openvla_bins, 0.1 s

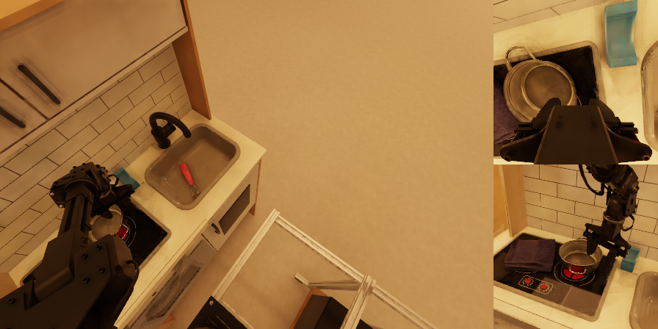R -300 100 531, -12 53 84, 74 -51 43, 35. Camera 567, 0 -47 -88

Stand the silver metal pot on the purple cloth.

128 129 131 128 129 127 162
